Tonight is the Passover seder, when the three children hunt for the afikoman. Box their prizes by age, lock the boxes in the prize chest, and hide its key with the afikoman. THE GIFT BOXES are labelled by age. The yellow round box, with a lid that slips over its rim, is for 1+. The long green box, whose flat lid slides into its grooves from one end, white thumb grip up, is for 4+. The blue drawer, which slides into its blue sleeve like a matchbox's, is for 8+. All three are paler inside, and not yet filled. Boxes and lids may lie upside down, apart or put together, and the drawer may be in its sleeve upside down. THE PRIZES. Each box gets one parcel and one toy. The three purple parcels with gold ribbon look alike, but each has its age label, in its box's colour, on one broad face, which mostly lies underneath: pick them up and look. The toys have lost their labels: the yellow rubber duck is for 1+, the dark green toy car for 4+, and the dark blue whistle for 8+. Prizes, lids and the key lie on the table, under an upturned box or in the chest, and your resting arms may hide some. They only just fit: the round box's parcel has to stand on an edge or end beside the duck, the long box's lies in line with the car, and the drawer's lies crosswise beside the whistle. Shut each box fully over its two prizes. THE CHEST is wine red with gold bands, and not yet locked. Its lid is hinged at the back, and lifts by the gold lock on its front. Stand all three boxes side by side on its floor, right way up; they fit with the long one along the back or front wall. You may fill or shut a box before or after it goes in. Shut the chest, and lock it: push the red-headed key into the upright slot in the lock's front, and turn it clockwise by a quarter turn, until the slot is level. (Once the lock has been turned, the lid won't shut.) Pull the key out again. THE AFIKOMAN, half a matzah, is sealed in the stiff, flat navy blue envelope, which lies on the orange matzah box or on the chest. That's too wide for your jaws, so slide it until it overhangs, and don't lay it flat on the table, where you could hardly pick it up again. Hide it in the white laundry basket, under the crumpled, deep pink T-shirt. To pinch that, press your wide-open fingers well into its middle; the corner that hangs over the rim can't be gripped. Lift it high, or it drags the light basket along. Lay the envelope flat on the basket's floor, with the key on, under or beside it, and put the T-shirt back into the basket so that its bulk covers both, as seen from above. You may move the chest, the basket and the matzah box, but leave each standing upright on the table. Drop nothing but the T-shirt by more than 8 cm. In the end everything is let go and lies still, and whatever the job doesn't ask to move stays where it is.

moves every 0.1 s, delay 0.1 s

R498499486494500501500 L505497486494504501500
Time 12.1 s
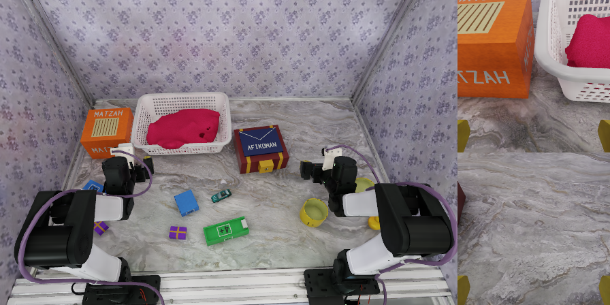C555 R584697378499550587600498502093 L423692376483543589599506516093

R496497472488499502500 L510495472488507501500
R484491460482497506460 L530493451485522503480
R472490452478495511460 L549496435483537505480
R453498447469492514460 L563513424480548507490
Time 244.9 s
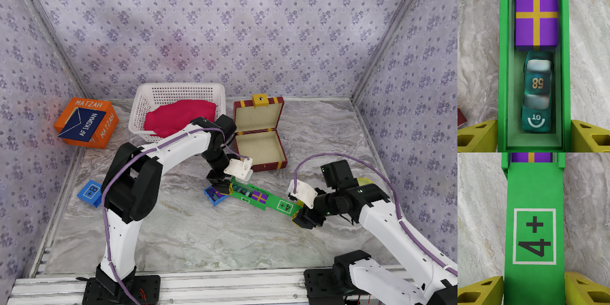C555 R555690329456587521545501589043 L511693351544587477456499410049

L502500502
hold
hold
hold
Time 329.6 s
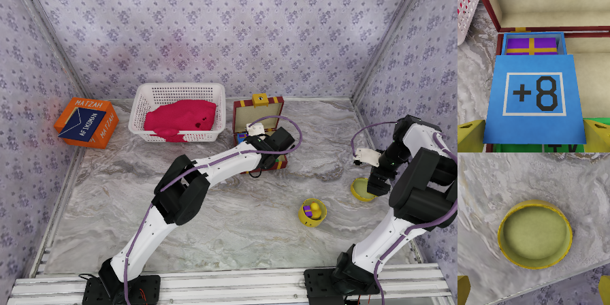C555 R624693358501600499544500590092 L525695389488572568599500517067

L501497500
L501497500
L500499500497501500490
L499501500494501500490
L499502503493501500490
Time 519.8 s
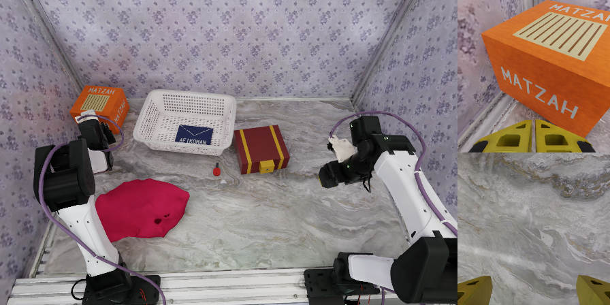C555 R583674348494597523597501524060 L384691409455536582588500548000

L500498501
L500498501
L500498501
L500498501
L500498501
L500498501
L500498501
L500498501
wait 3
L510495492498503500540
L521491483495505499540
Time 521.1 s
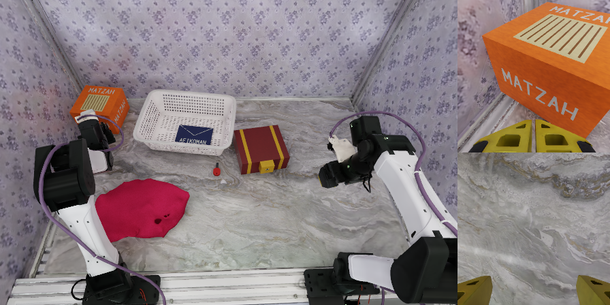C555 R583674348494597523597501524060 L384691409455535582587500549007

L537481470493508499535
L548476462491511498511
L556480458489512498506
L558487457487512498500
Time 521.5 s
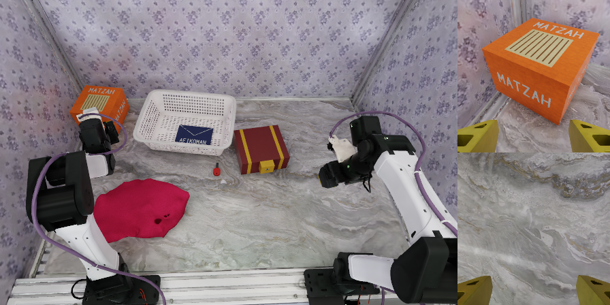C555 R583674348494597523597501524060 L395678401460534585590499543050

L562502459486511498500
L564513459484510498500
L564523460484508498500
L562527461484506499500
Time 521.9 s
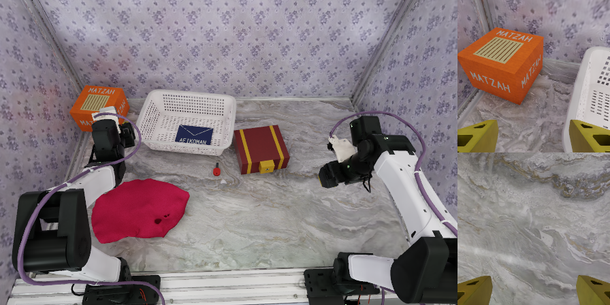C555 R583674348494597523597501524060 L417668391473536590596499529050

L560528461485505500500
L558528462486504500500
L557527462487504501500
L556526463487503501500
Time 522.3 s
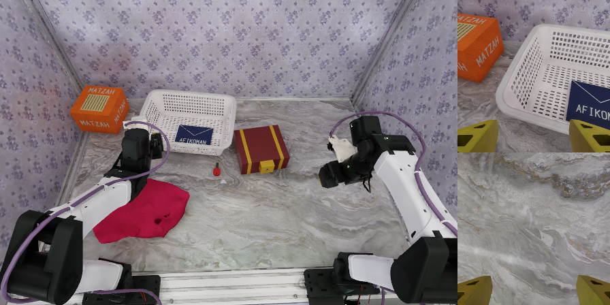C555 R583674348494597523597501524060 L443669382486541590599498516050

L556524464488503502500
L556522465489503502500
L553521470491503502500
L553521475493502501500
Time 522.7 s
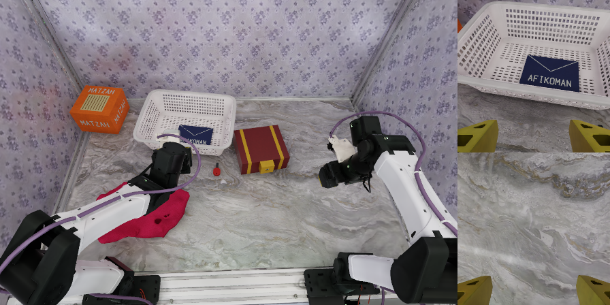C555 R583674348494597523597501524060 L464672373496547588600497506050

L546532481494501502500
L541542483493500503500
L535548485494500504500
L536547487497500502500
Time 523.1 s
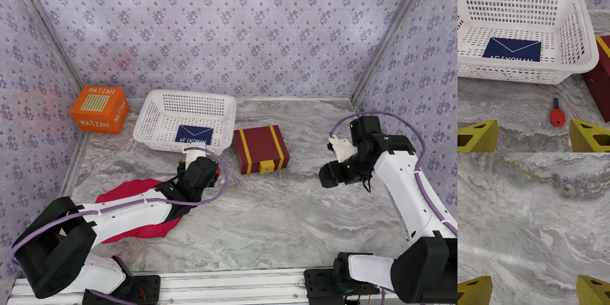C555 R583674348494597523597501524060 L485680364505551586600495497050

L530545493499500501500
L522544498499499501500
L507544503499498504500
L498545504498497506500
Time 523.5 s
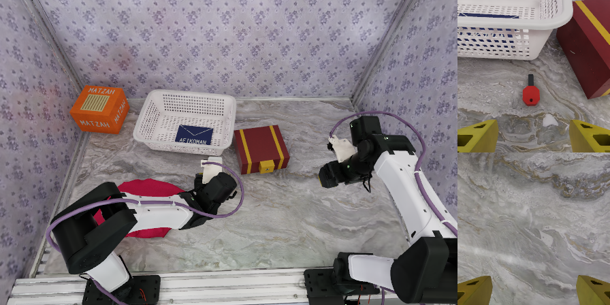C555 R583674348494597523597501524060 L495692361508553584600495493050

L494535502498498506500
L492526500498498506500
L491519499498498506500
L491518499497498506500
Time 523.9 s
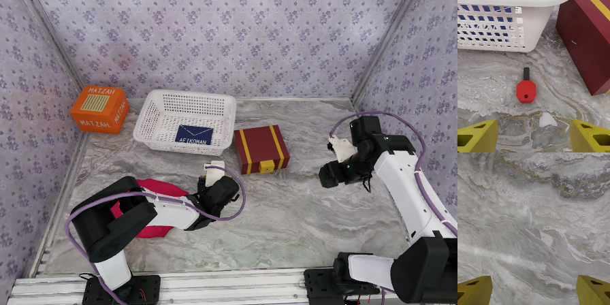C555 R583674348494597523597501524060 L497697362508552585600495494050

L489519498497498507500
L489520498497498507500
L490518498497498507500
L492514498498498505500
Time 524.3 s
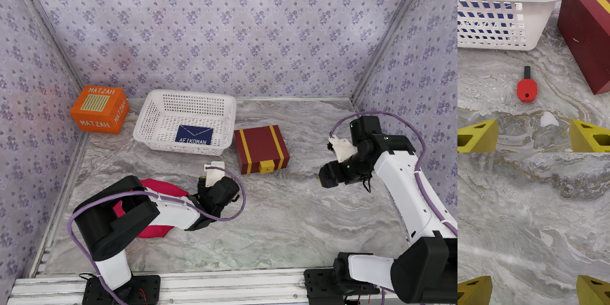C555 R583674348494597523597501524060 L496700362507553584600496494050

L494507499499499503500
L496504499
L497502499
hold
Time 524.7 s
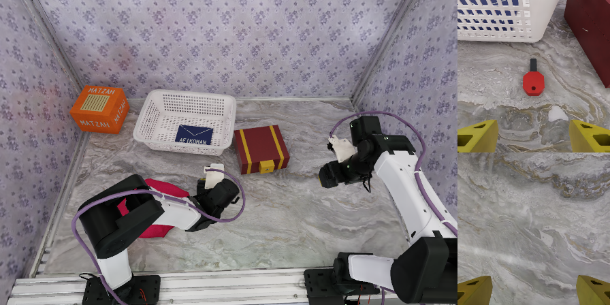C555 R583674348494597523597501524060 L495702362505554584600499495050

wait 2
L502505509
L505508520500502500500
L506512531
L511509539502502497500
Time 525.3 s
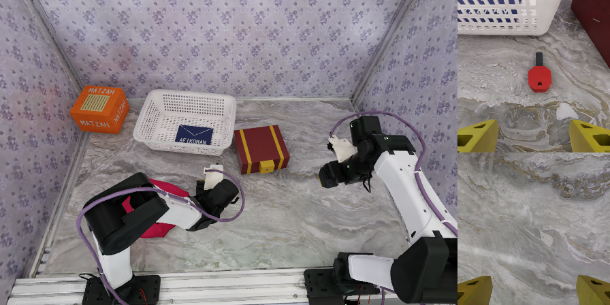C555 R583674348494597523597501524060 L493706363501556583600503497050

L517503535503503494500
L519501527503504494500
L517501522503505495500
L516502522502504496500
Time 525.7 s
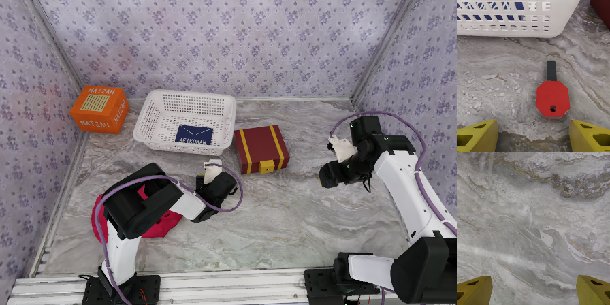C555 R583674348494597523597501524060 L492711371498556583600503500050

L513502518501504497500
L511502512500505497500
L509502506499505498500
L509502504499505499500
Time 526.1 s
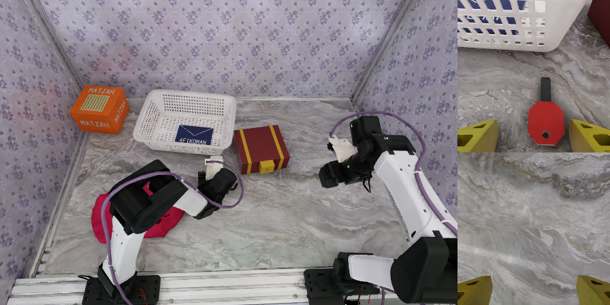C555 R583674348494597523597501524060 L493711375499554584600501501050

L509502504499505499500
L509501504499505499500
L508501503498505499500
L506502502498504499500
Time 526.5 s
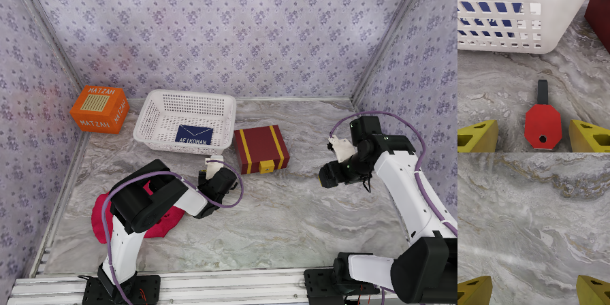C555 R583674348494597523597501524060 L494711376501554584600500499050

L504501500
L503501499
L502501499
hold
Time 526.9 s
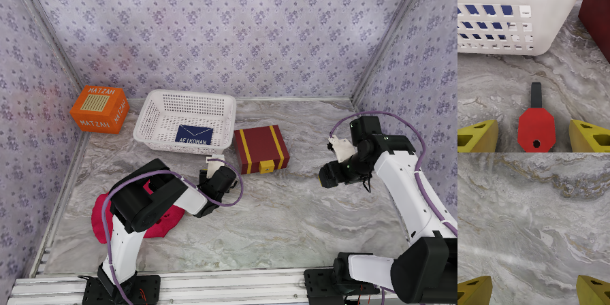C555 R583674348494597523597501524060 L495711377503554584600500496050

hold
hold
hold
L500501499500499500467
L500501499500499500467
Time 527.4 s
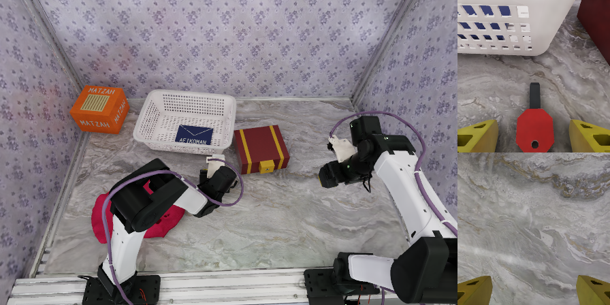C555 R583674348494597523597501524060 L495711377504554584600500496043

L499501499500499500483
L498501499500499500493
L498501499500499500493
L498501499500499500493
L498501499
L498501499
R510500502500505500500 L494494492498498502490
R520499503500509500500 L490488485497497503490
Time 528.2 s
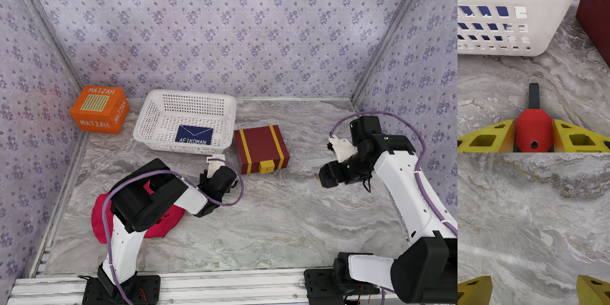C555 R583674348494597523597501524060 L495711377504554584600499496025

R531498505500514500500 L489473470498496501490
R536498507500517500500 L489459457500495500490
R538496509501518500500 L505447455505493486490
R538495509501519500500 L520438462511489473490
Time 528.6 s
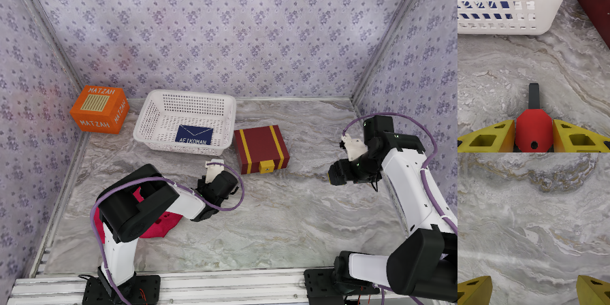C555 R592674348497597522599501510060 L495708367503559581600500496025

R534495509502517500500 L536448474513486458490
R530496509502515500500 L545461482513484448490
R519497507502510500500 L550470488510483442490
R511496507502506500500 L555475491509484438490
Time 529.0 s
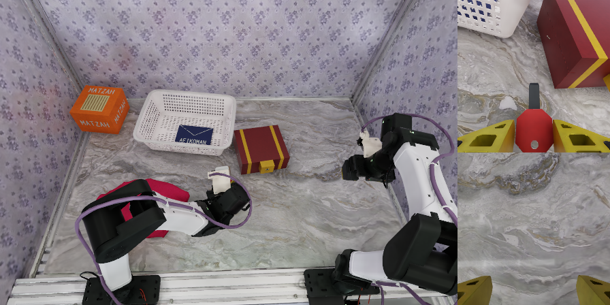C555 R601674350500598522600501494060 L508698357516550585594467502025

R506496507502503500500 L558475492506485436490
R505496507503503499500 L563467493505487432490
R504497506502502499500 L564461494503489431490
R504497505502502500500 L562461492501491432490
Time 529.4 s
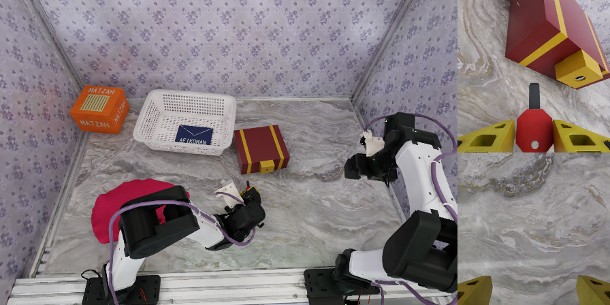C555 R603674350500598522600501492060 L522701352527540588572431509025

R504497505 L549466496501493443490
R503498505 L537471499502495454490
R502499504 L520474506504496466490
R501499503 L510477510506496474490
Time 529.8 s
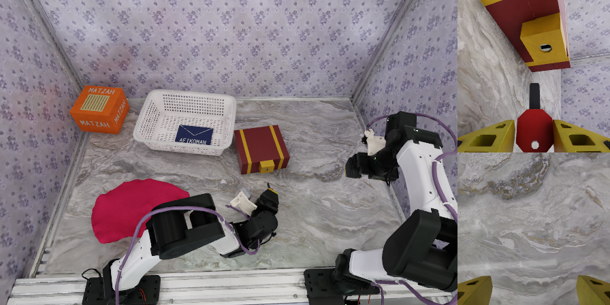C555 R603673351501597523600501490060 L540700350539524589527405513025

R501499502 L504479513508496479490
R501499502 L502481515508497482490
L501483518508497484490
L499483522508497485490
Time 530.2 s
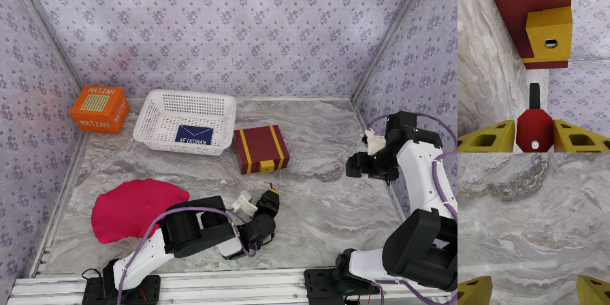C555 R604673352501597523600501490060 L542703352540516590515402511025

L499484523508498488490
L497491523506498492490
L497492516505499495490
L499494510504500498490
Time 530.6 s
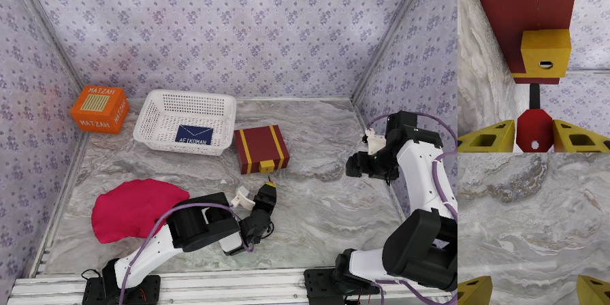C555 R604673352501597524599501490060 L541701358538508592504400507025

L499495505503501500490
L500495503503501500490
L500495503503501501490
L500495504503501501490
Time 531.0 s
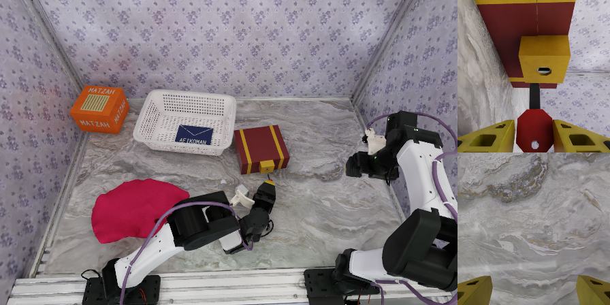C555 R604673352501597524599501490060 L540701359538506592502400506025

L500495503
L499496503
L500496501
L501496500
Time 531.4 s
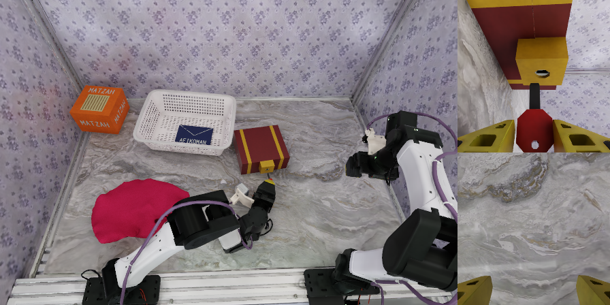C555 R604673352501597524599501490060 L540701360539506592504400504025

L501497500
L501497500
L501497500
L501497500
L501497500
L501497500
L501497500
L501497500
L500498500
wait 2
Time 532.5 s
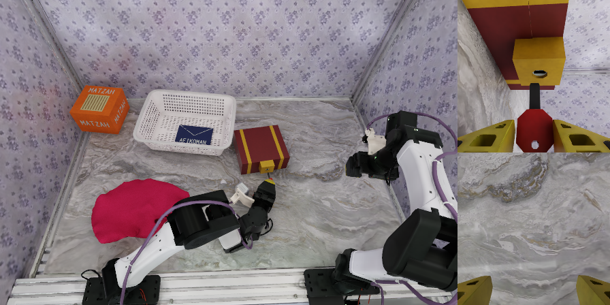C555 R604673352501597524599501490060 L540700360539505592504400504025

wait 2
L500499502500499499490
L499498504501498498490
L500498505501497498490
L499500506501497498490
L498502505
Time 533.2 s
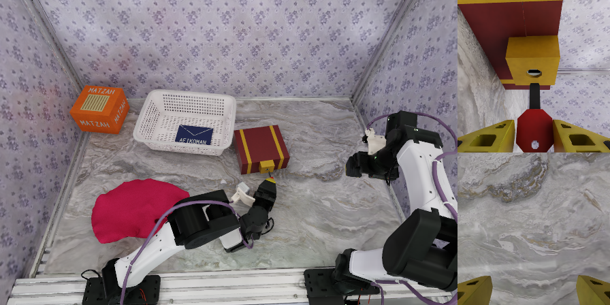C555 R604673352501597524599501490060 L541699360539503592502400503025

L496503504
L496503503
L497502502
L497503502
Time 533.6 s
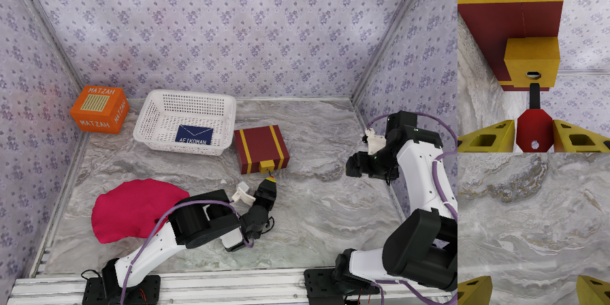C555 R604673352501597524599501490060 L541699361538502592501400502025

L497503502
L497502502
L497501502
L497500502
L498500501
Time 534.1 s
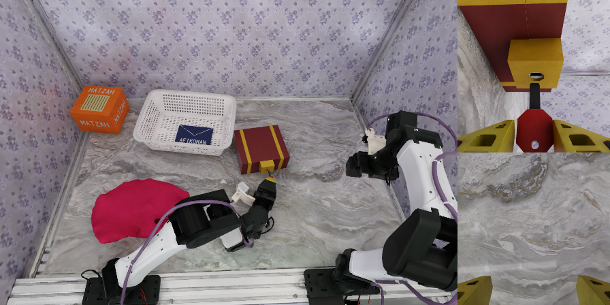C555 R604673352501597524599501490060 L541700361538503593501400502025

hold
hold
hold
hold
